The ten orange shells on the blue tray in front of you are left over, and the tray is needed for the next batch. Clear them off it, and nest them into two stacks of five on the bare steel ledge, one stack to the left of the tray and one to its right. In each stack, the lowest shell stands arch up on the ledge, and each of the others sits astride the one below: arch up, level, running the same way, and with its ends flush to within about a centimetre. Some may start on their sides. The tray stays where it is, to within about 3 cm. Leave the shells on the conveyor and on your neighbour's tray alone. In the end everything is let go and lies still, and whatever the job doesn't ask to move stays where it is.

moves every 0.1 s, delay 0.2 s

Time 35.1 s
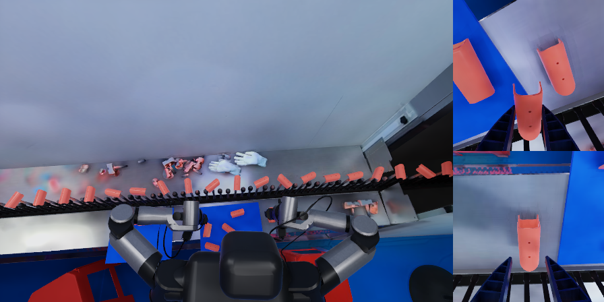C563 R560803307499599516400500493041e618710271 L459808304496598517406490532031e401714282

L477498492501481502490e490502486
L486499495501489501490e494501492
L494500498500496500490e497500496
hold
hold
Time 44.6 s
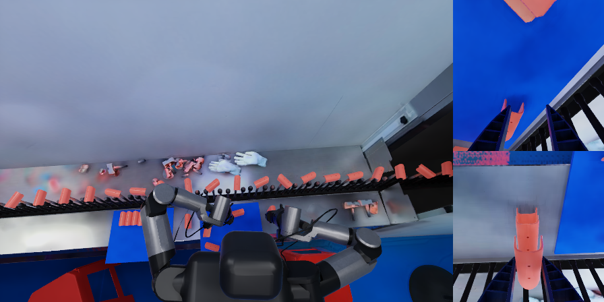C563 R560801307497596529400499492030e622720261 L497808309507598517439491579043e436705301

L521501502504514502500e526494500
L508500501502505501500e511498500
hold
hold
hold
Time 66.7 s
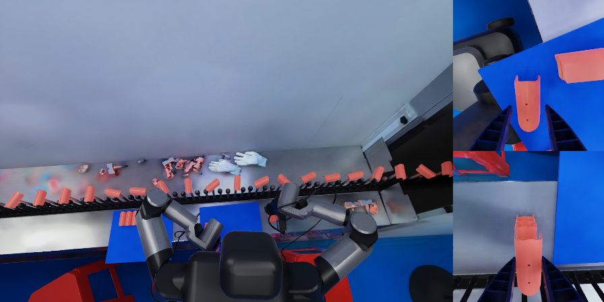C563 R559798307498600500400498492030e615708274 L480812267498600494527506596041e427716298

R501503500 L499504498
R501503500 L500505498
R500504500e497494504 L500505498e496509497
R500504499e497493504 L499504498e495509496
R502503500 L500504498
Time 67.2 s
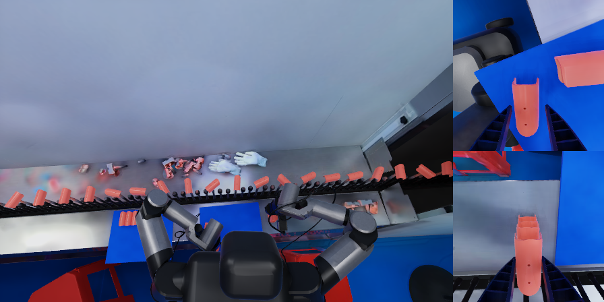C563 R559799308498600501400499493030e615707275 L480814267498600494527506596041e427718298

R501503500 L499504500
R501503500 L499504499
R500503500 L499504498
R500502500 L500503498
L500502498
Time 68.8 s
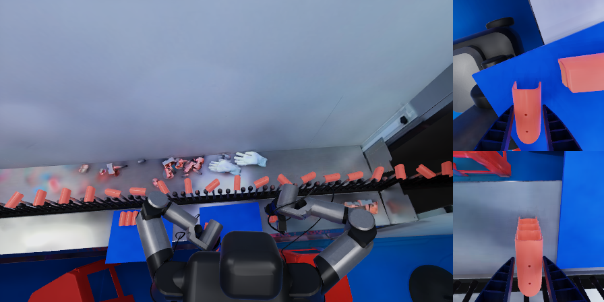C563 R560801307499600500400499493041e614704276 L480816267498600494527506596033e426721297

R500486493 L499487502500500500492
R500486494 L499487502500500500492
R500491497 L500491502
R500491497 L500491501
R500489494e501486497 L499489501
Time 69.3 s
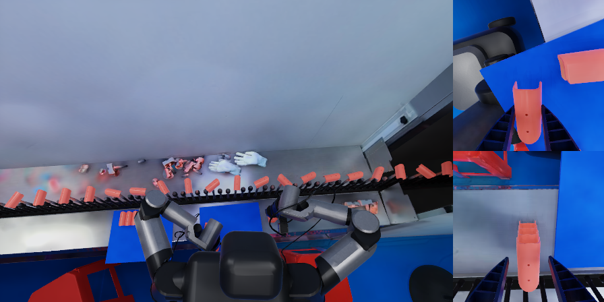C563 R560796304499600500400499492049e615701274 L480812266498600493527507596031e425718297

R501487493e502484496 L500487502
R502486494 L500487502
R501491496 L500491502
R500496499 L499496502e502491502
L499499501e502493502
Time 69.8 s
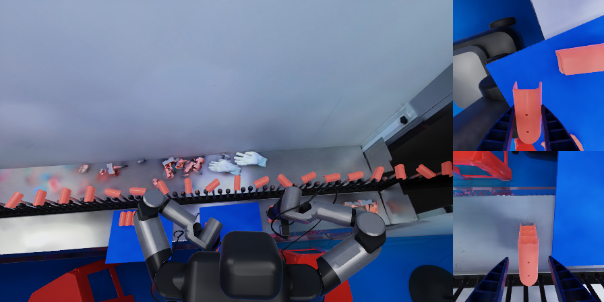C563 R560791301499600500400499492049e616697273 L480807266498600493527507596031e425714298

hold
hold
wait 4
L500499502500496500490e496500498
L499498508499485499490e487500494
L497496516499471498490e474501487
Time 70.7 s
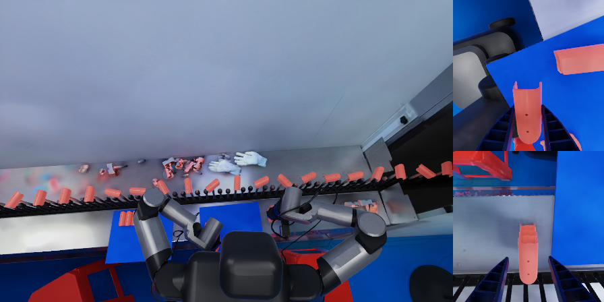C563 R560790301499600500400499492049e616696272 L480806267498600494527507596031e425712298

L493495524498459498490e464501480
L486493530497450499490e458500474
L476491537498444500490e455496467
L466490539498441500490e455492461
L457489539498441501490e458487458
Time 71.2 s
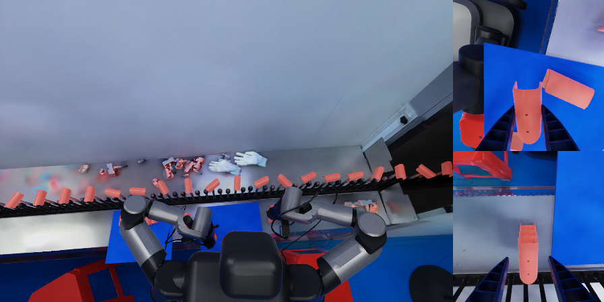C563 R560790301499600500400499492049e616696272 L475803278505600491460510591031e410712289

L450488536499444502490e465484458
L449486531501450502490e472482460
L452486524501458503490e479482465
L462489517501468502490e487485474
L476493510501481501490e493490484
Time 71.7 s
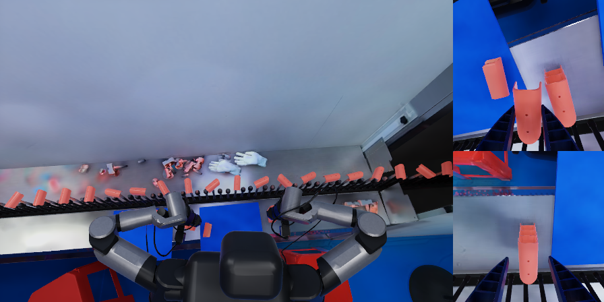C563 R560790301499600500400499492049e616696272 L453796296509600498402509517031e392705270

L489497503500493501490e497496493
L497500501
hold
hold
hold
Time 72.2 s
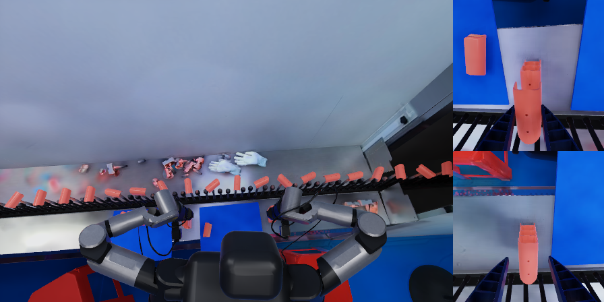C563 R560790301499600500400499492049e616696272 L445794299507600501400507494031e389701263

R494505494498503503500e500503500
R479516477490512509500e501512501
R460528456479524517500e501523501
R443532445471535522500e502534499
R435529444466545523500e503540494
R434522452463550521500e503543489
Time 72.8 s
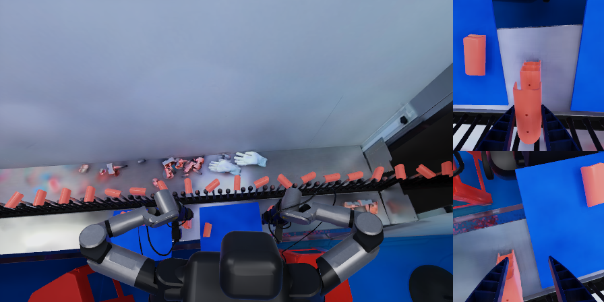C563 R551796292485598488402486511049e617700272 L445794299507600500400507493031e389701263

R442517466462550517500e503542485
R454515481465547513500e502538483
R469514492472538508500e501530484
R484511496483523504500e500519489
R494505498493509501500e500508495
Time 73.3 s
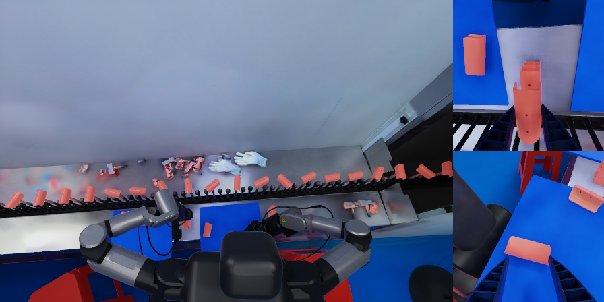C563 R518806273430566473461496592049e618721267 L445794299507600500400507493031e389701263

R498501498
R499500499
hold
hold
hold
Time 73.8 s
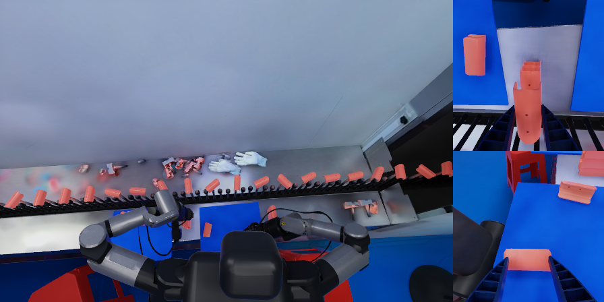C563 R516808273425562477475505597049e618725264 L445794299507600500400507493031e389701263

R499501500500500501540
R499501500500500501540
R500503499500499500532 L500504500
R500504499500499500514 L500508500
R500504499501499500505 L501510499
R501504498 L501508498
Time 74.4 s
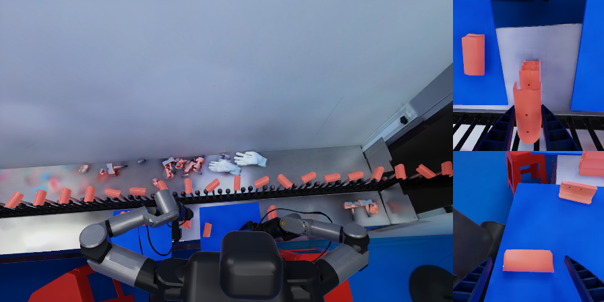C563 R515808272425561477475506597092e618725264 L444795300507600501400507494031e389702264

R500505498 L501505499
R499506499 L500504499
R499507499 L500503499
R499506499 L500503499
R499506498 L501503500
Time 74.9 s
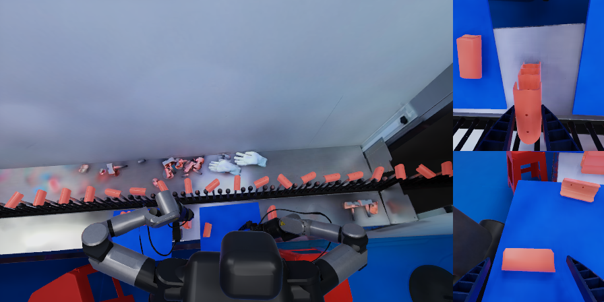C563 R515810272425562477474505596094e617727264 L445798300507600500400507494031e389704264

R499505499 L501503499
R499505499 L501503499
R500505499 L500502499
R500505499 L500502499
R500504499 L500502500
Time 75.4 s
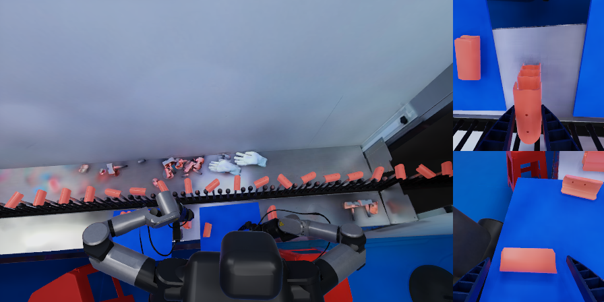C563 R515812272425562477474505596094e617728264 L445799299507600500400507494031e389704265

R499504499 L500502500
R499504499 L501502499
R499505499 L501503499
R500505499 L501503499
R500504499 L500502499
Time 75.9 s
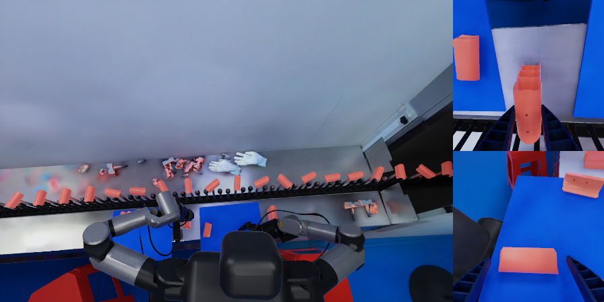C563 R514814272425562477474505596094e616730265 L445799300507600500400507494031e389705265

R500504499 L500502499
R499504499
R500503499
hold
hold
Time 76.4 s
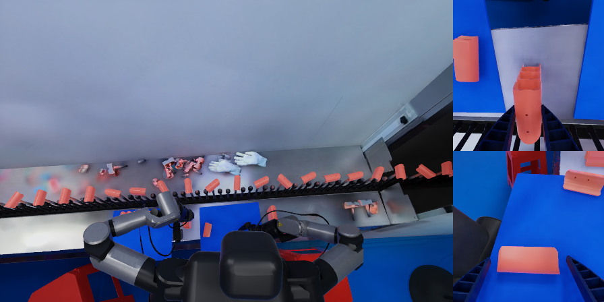C563 R514816272425562477474505596094e615731265 L445800299507600500400507494031e389705265

hold
R500500500500500500472 L500500500500500499520
R500500500500500500472 L500500500500500500520
R500499500500500500482 L499499500500500500514
R500499500500500500491
R500493500500500500491 L501494500
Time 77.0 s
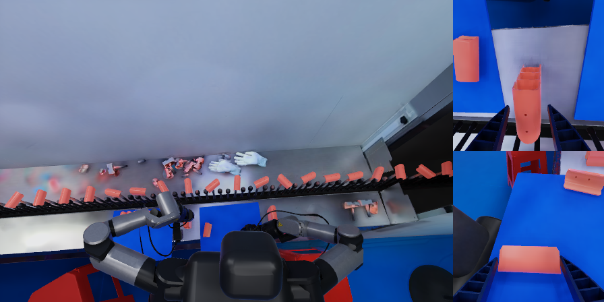C563 R514816271425562477474505596076e616731264 L445800299507600500400507493048e389705265

R500488500500500500492 L500489500
R501485501 L500486501
R501485501 L500487502
R500485501 L500487501
R500484501 L500487501
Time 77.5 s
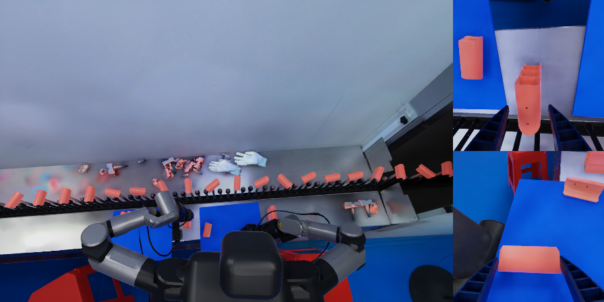C563 R514812271425561476474505596076e617728265 L445797299508600500401508493049e389703264

R500484502 L500486501
R501484502 L500486501
R501485502 L500486501
R500485501 L500487501
R500489501 L500491502
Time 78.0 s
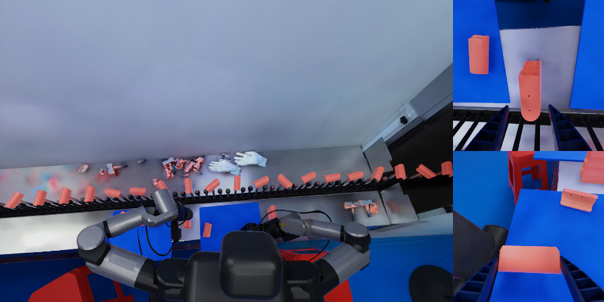C563 R514804271425561476474505596076e618723265 L445790299508600500401508493049e389700262

R500495501 L500495501
L500498500
hold
hold
R502499501497502499490e501499499
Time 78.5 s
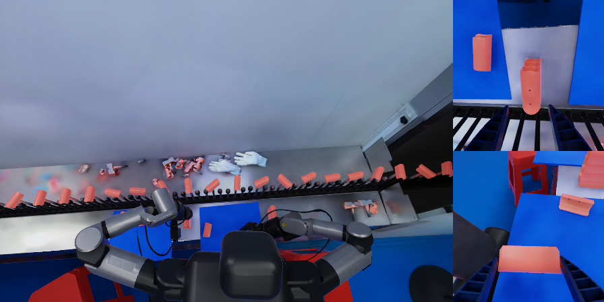C563 R514801271425561476474505596076e619721265 L445788299508600500401508493049e388698262

R507501502492507497490e502497498
R514503503485513494490e504494496
R521504503478518492490e505491494
R526503504473522491490e507489493
R529501506469527490490e507488491
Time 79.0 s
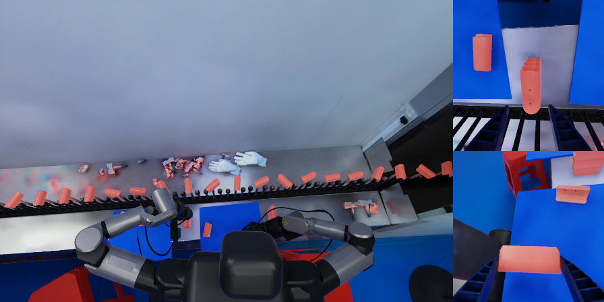C563 R517801272425561476487522597076e620719264 L445788299508600500401508494049e388698262

R530499508466530489490e508486490
R530496509464531490490e507486490
R529493512464532491490e507485489
R528491515465533493490e507485489
R526488516467532494490e506485489
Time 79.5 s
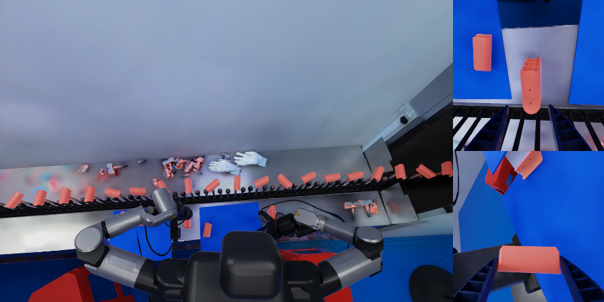C563 R531799275423560478538571559075e624712260 L445788299508600500400508494049e388698262

R525488516470529496490e505486489
R521487517474526498490e504488491
R519490515479522498490e503490492
R514492511485516499490e502492494
R509495507491509500490e501496497
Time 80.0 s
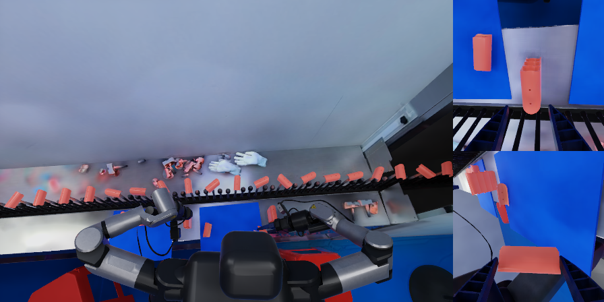C563 R542792283417555488556582488075e626706255 L445788299508600500400508494049e388698262

R504499502496503500490e500499499
hold
hold
hold
hold
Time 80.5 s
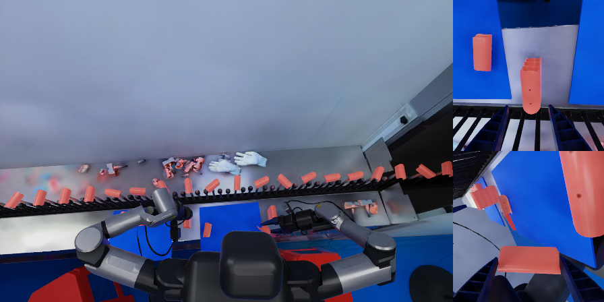C563 R545790286416554492554579473075e627704254 L445788299508600500400508494049e388698262

R501500501498501500490e500500500
R503500503494504499490e499499502
R504500506488509499490e499499504
R506501509483512499490e498499506
R509501512479515498490e497498508
R511500515476517498490e496497509
R513500517474519498490e496496510
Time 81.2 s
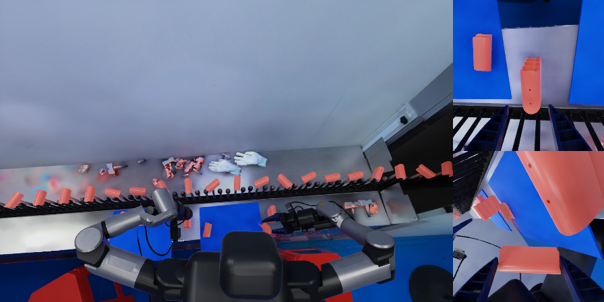C563 R547790289416554493550571449075e626704255 L445788299508600500400508494049e388698262

R514500519474520498490e495496511
R515498521474519498490e495495511
R516497522476519498490e495495510
R516497523478518498490e496494509
R515497520481516499490e496495508
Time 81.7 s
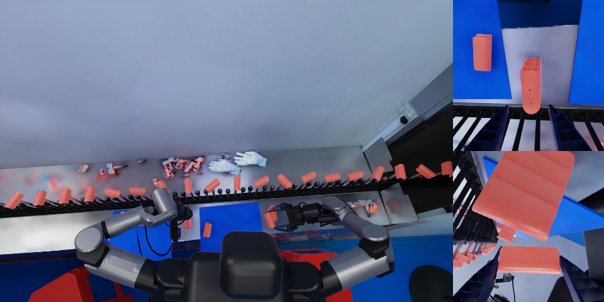C563 R553789297415553496528538412075e624702260 L445788299508600500400508494049e388698262

R513496518485513499490e496495507
R511497513488510499490e497495505
R506498508493506499490e498497503
R502499503498502500490e499499501
hold
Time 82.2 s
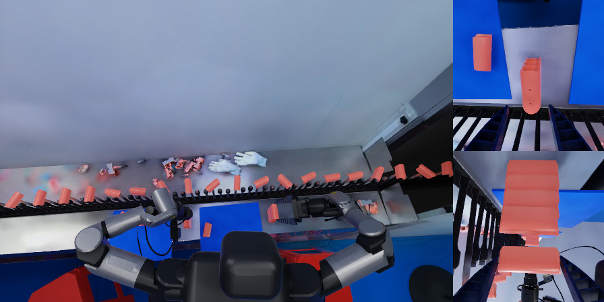C563 R560787307416555502502506400075e622699263 L445788299508600500400508494049e388698262

hold
hold
hold
L505503497498496498500e500502501
L516512489493487492500e500507502
L531522480486474485500e500513502
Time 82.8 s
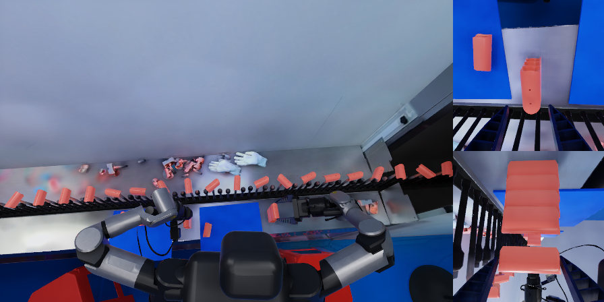C563 R560787307416554503500505400075e622699264 L445788299508600500401508493049e388699262

L540528474479463481500e499518502
L543529475475456480500e499521501
L540528480473451482500e499522499
L533526487472450485500e499522497
L523525494475455488500e499521496
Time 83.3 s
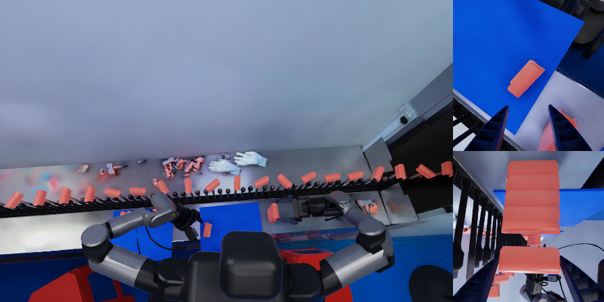C563 R560787307416554503501506400075e622699264 L463798290542590486429522433049e388705262

L513522498480464492500e499517496
L506515498487478496500e500511498
L502507498494492499500e500505499
L501503499
hold
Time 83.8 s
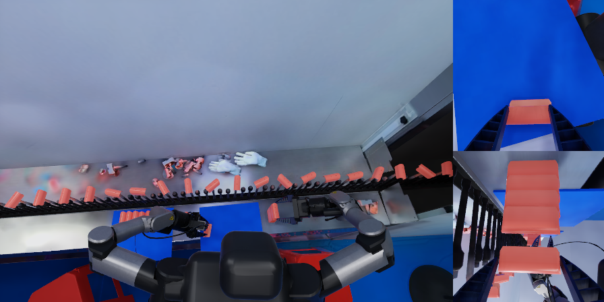C563 R560787307416554503501506400075e622699264 L472807288563577491484501401049e388713261

hold
hold
L500501499500499500540
R500501500 L500501499500499500540
R500503500 L500504499500500500532
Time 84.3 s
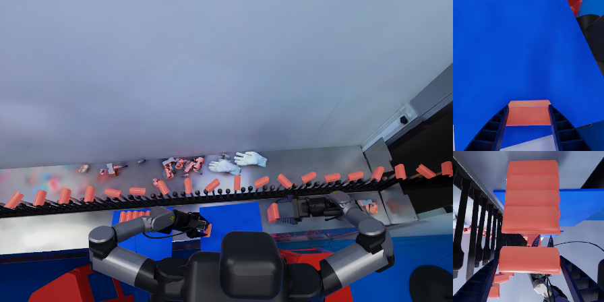C563 R560787307416554503501506400075e622699264 L472807288564577490485500401055e388713261

R499505499500500501490 L500507500500500500513
R499505499e503512495 L501507500
R499504499499500501490e504513493 L502506500
R500501502 L501504500
R501503501 L501504499
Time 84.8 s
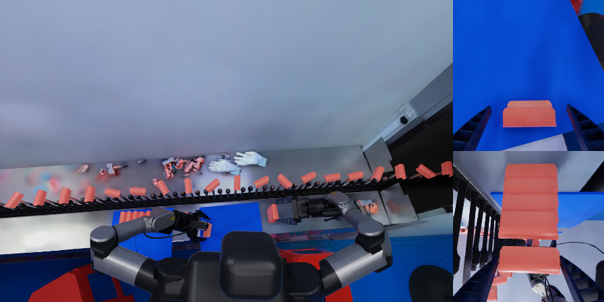C563 R560789306416554502502506400075e622702263 L472810288564577490485500401093e388715261

R500504501 L500503499
R500504500 L500503499
R499503501 L500503500
R499503501e502508497 L501503500
R500503501e502508496 L501503500
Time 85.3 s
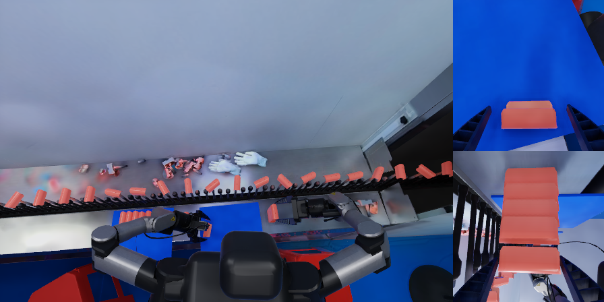C563 R560791307415553502501505400075e623704263 L473811288564577490485500401093e388716262

R500503501 L501503500
R500503500 L500503500
R500503500 L500502500
R500504501 L500502499
R500504501 L501503499
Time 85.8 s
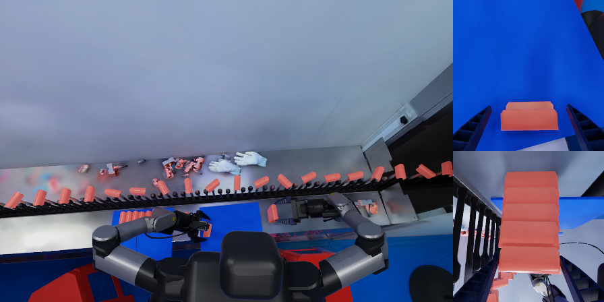C563 R560792307415553502501505400075e623707262 L473812288564577490485500401093e389717262

R500503501 L501503500
R500503501 L501502500
R499502501 L500502500
hold
hold
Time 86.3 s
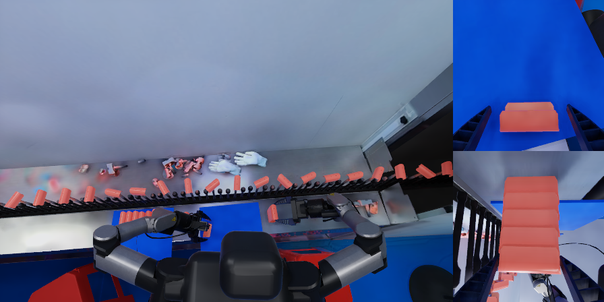C563 R560794307415553502501505400075e623708263 L473813288564577490485500401093e389717262

hold
hold
R501500500501500500527 L501500499500500500480
R501500500501500500527 L501500500500500501480
R500499500500500500519 L501499500500500501488
L501498500
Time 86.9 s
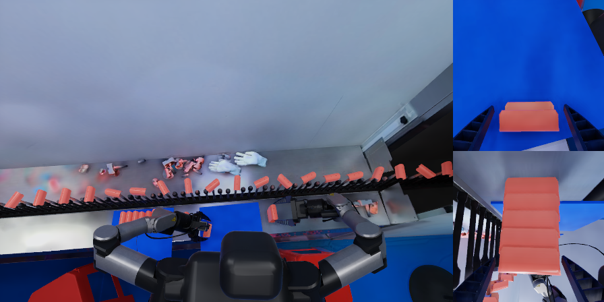C563 R560794307415553502501505400090e623708263 L473813288563577490486500401081e389717263

R501496500 L503497500501500507500
R502495500 L504496500502500513500
R502494500 L506495500504502515500
R501493500 L506497499503502516500
R501492500 L506498500503502517500
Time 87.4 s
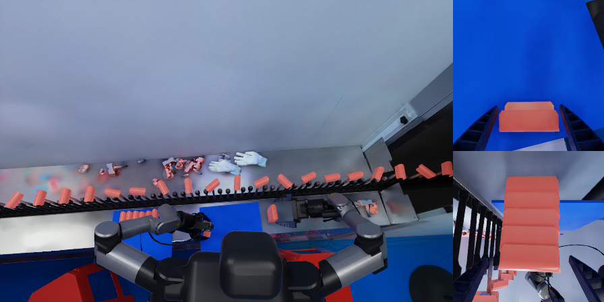C563 R560793307415553502501506400101e623707262 L474813288555583492487499401076e390715265

R501492500 L505498501504502518500
R502492500 L506498502504501517500
R502492500 L506498502504501517500
R501492500 L505498502504501517500
R501493500 L506499502504501517500
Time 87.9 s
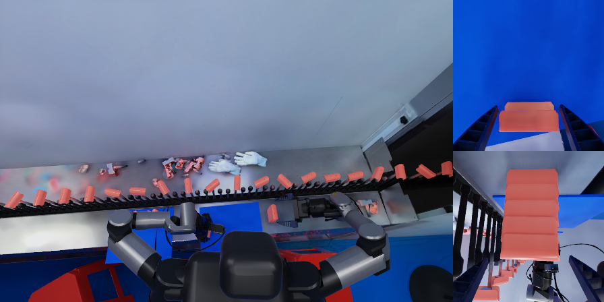C563 R561790307415553502501506400101e624705261 L475813287523597495487498401076e401719279

R501493499 L505499502504501517500
R502492499 L505500503504501517500
R502492500 L504500502503500518500e557492531
R502492500 L505500502503500518500e561487528
R501494500 L503501506505501515500
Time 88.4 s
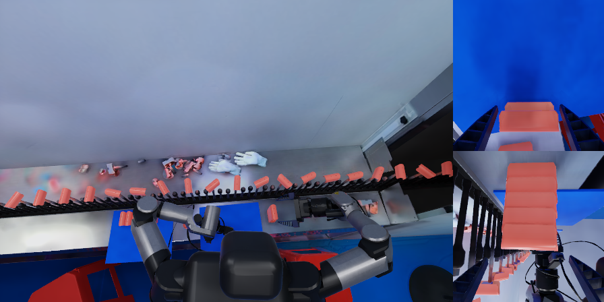C563 R562787307415553502501506400101e624703260 L476813287495600500486499401076e419725292

R501495500 L504503503503500511500
R500495500 L502504502502500509500e534491508
R500496500 L502503504503500507500e531487507
R500496500 L502502504503500504500
R501496499 L502502503
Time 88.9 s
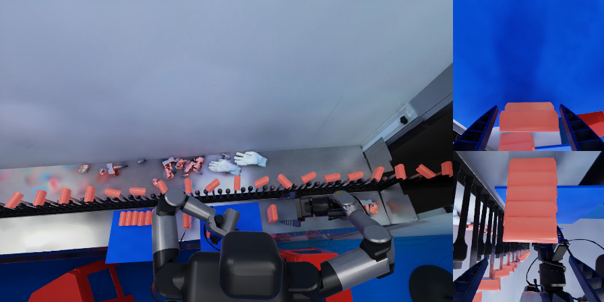C563 R563784307415553502501506400101e625701259 L479814286470595502486498401076e443722301

R501496499 L502503502
R501496500 L502503502e514483503
R500497500 L501502502e516477504
R500497500 L499500505
R500496499 L501501504
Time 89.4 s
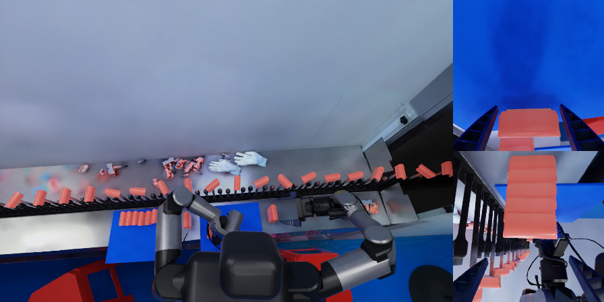C563 R563783307415553502501506400101e625700259 L480816286468595503486498401076e450718302

R501495500 L503502502
R501496500 L503502502e509491501
R500497500 L501502502e509489501
R500497500 L500501503
R501496500 L501502503
